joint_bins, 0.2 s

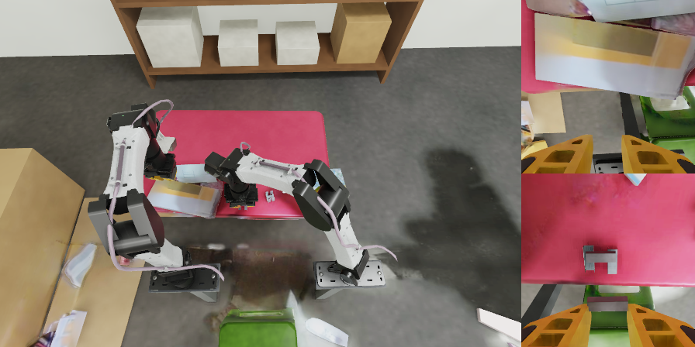R joints 56 120 93 -66 1 54, 220 71 60, -1 -2 -100, 3 -100 2, 23. L joints 10 89 83 -84 1 15, 260 297 180, -1 -1 -100, -8 -100 1, 17. Camera -151 13 910, 49 0 -87, -2 -100 -1

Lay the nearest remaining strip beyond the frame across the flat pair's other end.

127 132 124 136 128 128 33 128 128 128 128 128 128 46
